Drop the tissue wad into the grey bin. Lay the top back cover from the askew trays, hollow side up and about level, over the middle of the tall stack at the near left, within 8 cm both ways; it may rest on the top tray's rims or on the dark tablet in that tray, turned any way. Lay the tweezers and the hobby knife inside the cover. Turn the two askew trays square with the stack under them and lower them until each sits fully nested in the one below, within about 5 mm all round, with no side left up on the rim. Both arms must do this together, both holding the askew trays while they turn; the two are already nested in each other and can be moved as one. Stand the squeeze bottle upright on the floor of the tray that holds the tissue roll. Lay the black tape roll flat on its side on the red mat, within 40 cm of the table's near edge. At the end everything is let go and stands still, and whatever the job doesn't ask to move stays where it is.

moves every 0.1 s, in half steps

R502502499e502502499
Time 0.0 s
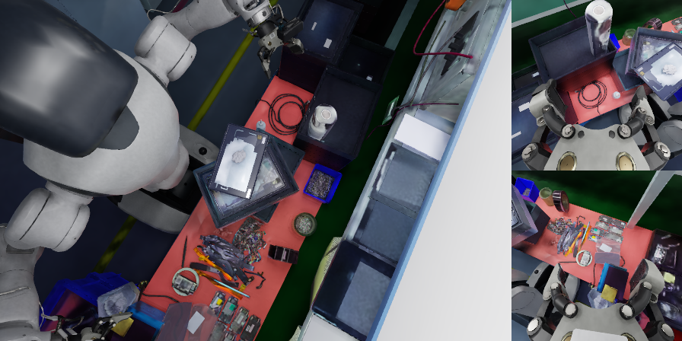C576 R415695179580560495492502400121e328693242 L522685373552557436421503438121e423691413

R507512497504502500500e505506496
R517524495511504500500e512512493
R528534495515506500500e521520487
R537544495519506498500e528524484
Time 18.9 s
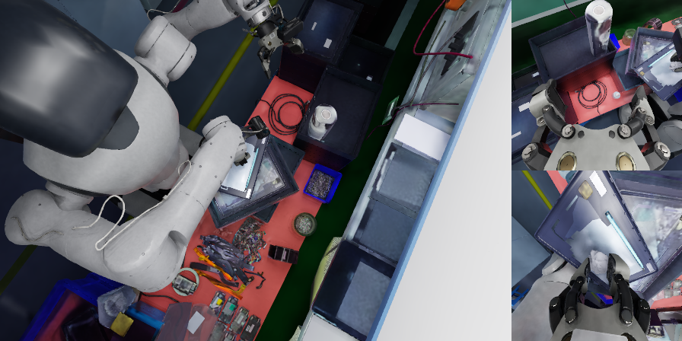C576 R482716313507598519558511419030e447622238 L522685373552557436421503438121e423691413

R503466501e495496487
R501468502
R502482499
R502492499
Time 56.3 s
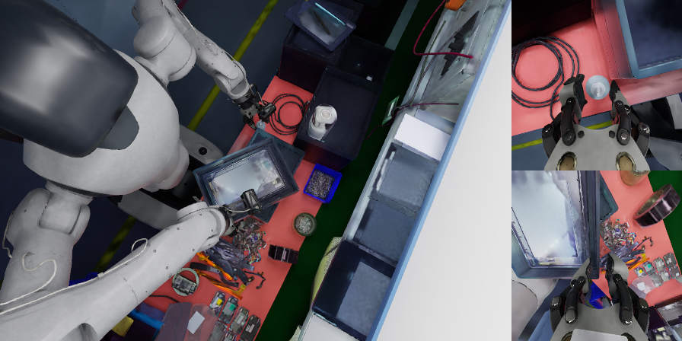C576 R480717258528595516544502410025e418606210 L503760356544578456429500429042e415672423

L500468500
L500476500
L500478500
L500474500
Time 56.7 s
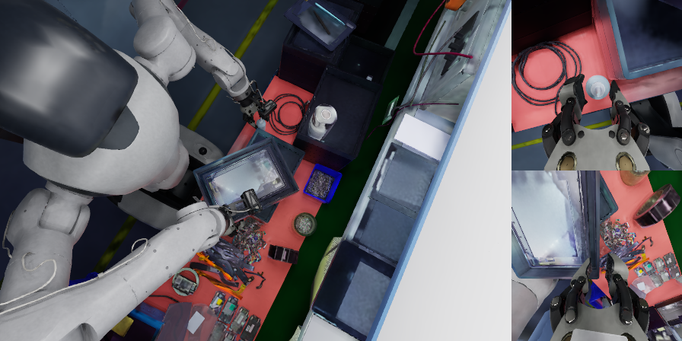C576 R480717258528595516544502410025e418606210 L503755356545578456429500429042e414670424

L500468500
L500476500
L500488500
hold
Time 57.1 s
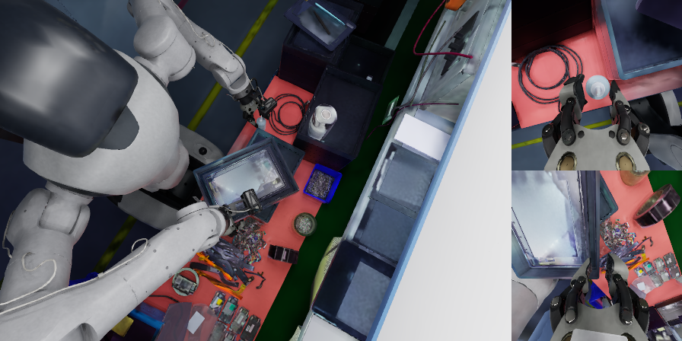C576 R480717258528595516544502410025e418606210 L503751356545578456429500429042e413668424

hold
hold
L509496505e503500501
L534484518504498500490e518504506
L570462536508494499490e535508511
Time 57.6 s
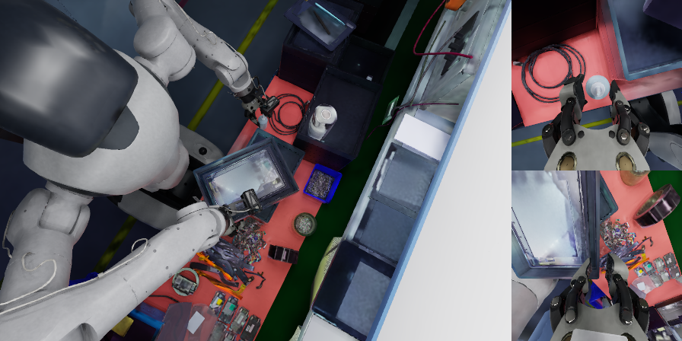C576 R480717258528595516544502410025e418606210 L507749358544579457430500428042e416669425

L602432546509492496490e552510515
L618406547511492495490e565510516
L622378541508494494490e574506516
L615354529505496491490e575502514
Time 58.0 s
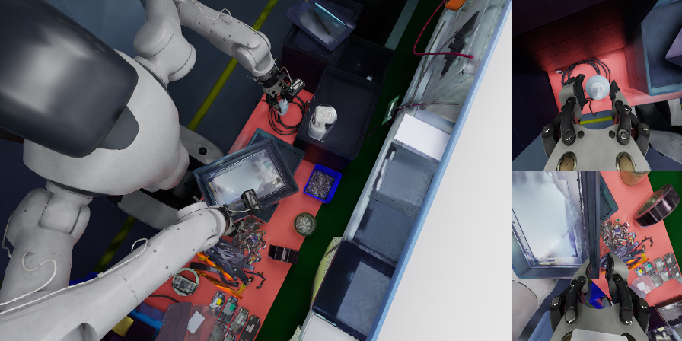C576 R480717258528595516544502410025e418606210 L527731367546581465434505425042e428670428

L598340521502498490490e574498510
L576340509501502491490e567494509
L554356503498504490490e557492506
L534384498499504492490e543492503
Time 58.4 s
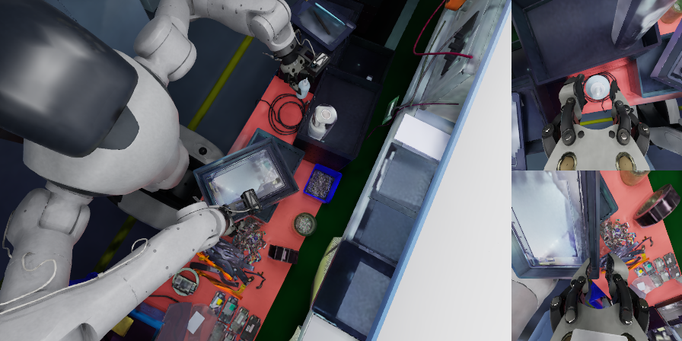C576 R480717258528595516544502410025e418606210 L540702369548580464433507426042e440669429

L518428501e527494502
L509466501e512496502
L504492500
hold
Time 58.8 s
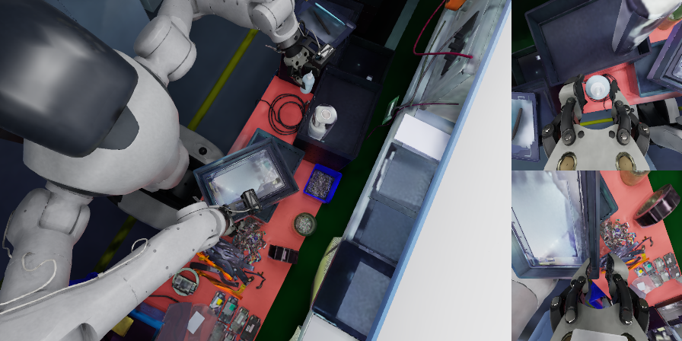C576 R480717258528595516544502410025e418606210 L541696369550579464433508426042e443668430

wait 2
L509500501e505496502
L531504496494496502490e526478504
L560508494492492506490e551458508
L585514494491486508490e574440505
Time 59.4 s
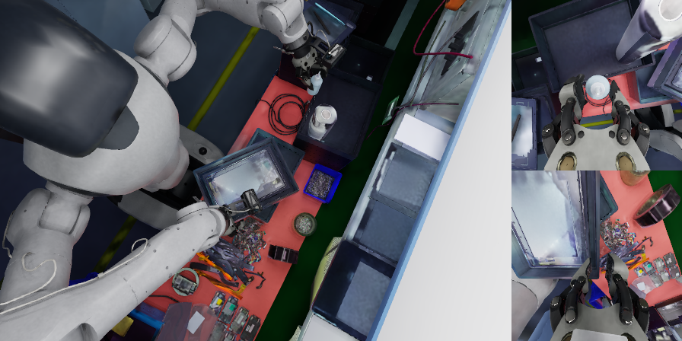C576 R480717258528595516544502410025e418606210 L550696367550578462436503423042e450662430

L601516498492482508490e586432498
L606518505497480503490e587430491
L603516508500480500490e582436483
L585512510502484499490e568450480
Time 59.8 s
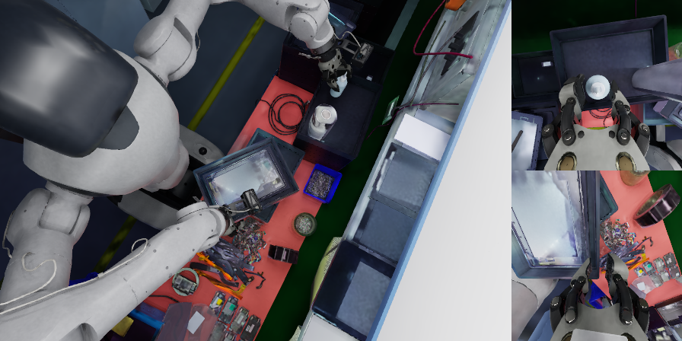C576 R480717258528595516544502410025e418606210 L571698368554577466447500415042e465650429

L553508508503490501490e543470484
L524504505e518488492
L507500501
hold
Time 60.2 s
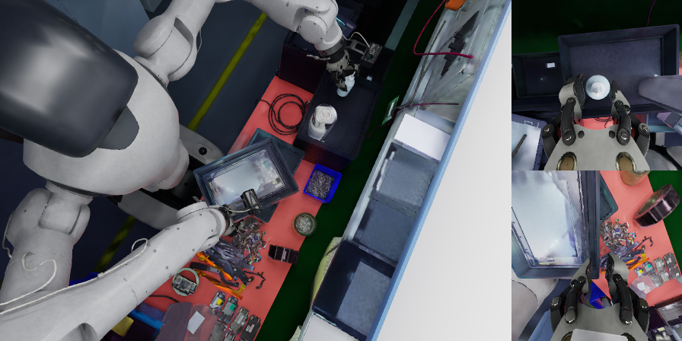C576 R480717258528595516544502410025e418606210 L576699369554578469450500413042e470647427

hold
hold
L499510498
L499524498
L498532501
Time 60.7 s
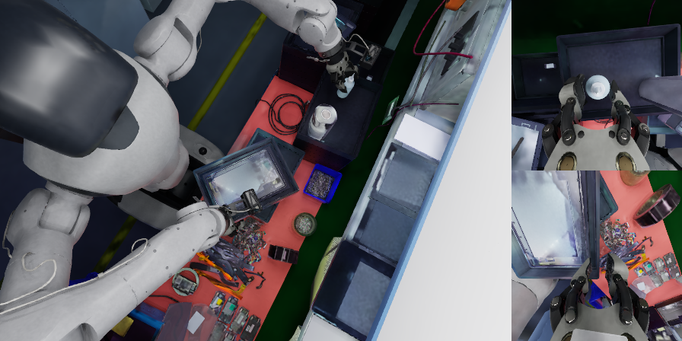C576 R480717258528595516544502410025e418606210 L576702368555578468450500413042e470647427

L498534501
L499534503
L499534503
L499534503
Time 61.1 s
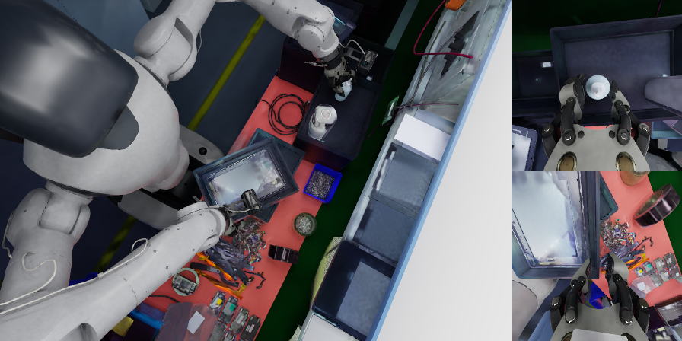C576 R480717258528595516544502410025e418606210 L576708368555578468450500413042e471647427

L498534501
L498522501
L498510501500500500523
L499502503500500500523
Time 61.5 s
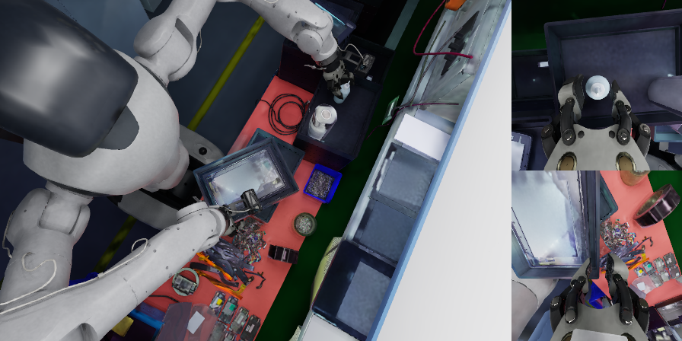C576 R480717258528595516544502410025e418606210 L576711368555577468450500414052e472646426

L499502503500500500519
L498504501502500499505
hold
hold
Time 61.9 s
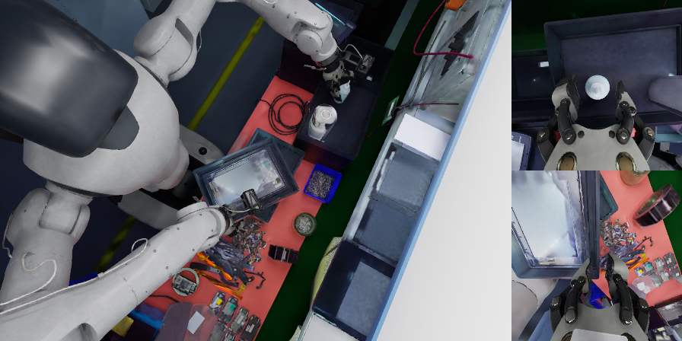C576 R480717258528595516544502410025e418606210 L576711368555577469450501414063e471646427

hold
L493492505
L486482508
L484472509
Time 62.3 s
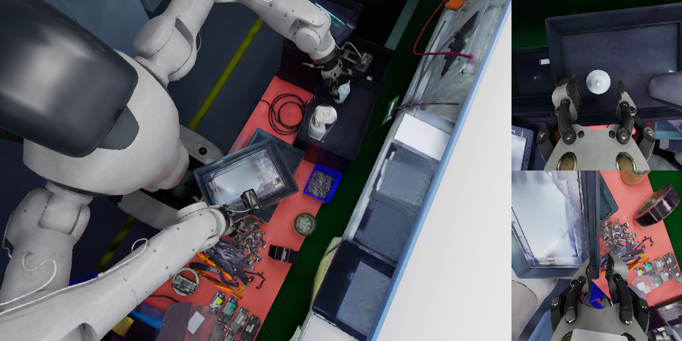C576 R480717258528595516544502410025e418606210 L574710370554578469450501413063e469648427

L485470506
L485472506
L493480503
L493478503
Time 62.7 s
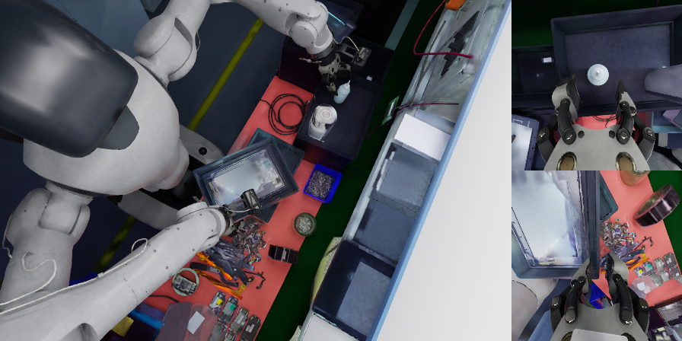C576 R480717258528595516544502410025e418606210 L571706371554578469450501413063e465650429

L487476505
L485472506
L485472506
L486470508
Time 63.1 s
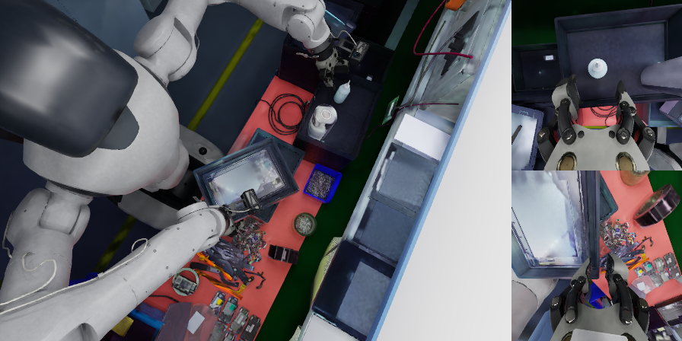C576 R480717258528595516544502410025e418606210 L568701373554578469450501413063e462652430

L491478504
L498488501
L500496500
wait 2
L502496499
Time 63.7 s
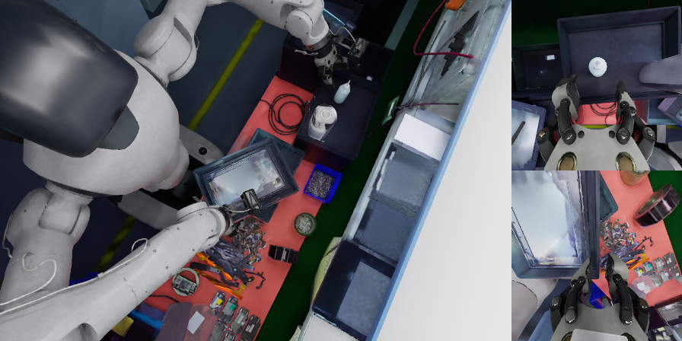C576 R480717258528595516544502410025e418606210 L567700373555578469450501413063e460654430

hold
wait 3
L500484500495502498500e494504501
L502442504483506490500e477516503
L501396517470508480500e459530506
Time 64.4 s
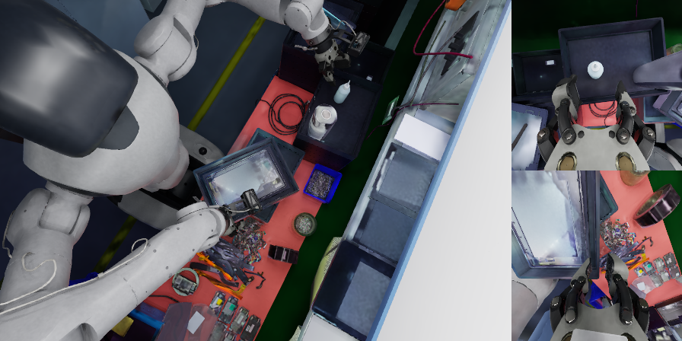C576 R480717258528595516544502410025e418606210 L567692373557572460446496416063e458655431

L494368533465508474500e448538505
L488372542469508472500e451536501
L489410535478504479500e465526500
L495462519490500491500e483512501
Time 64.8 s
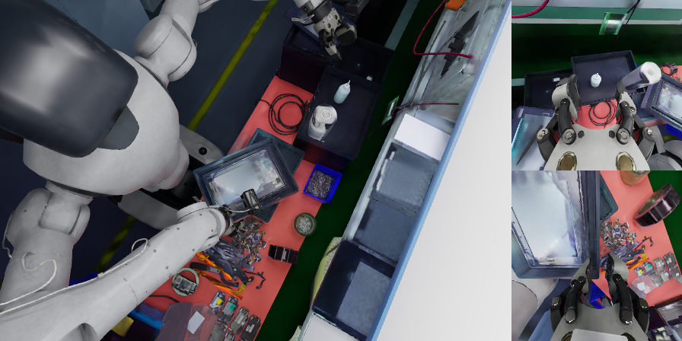C576 R480717258528595516544502410025e418606210 L565671379564554446441490420063e450661431

L498492505
hold
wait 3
L502500490503502497500e504498500
L511498460509512492500e519490498
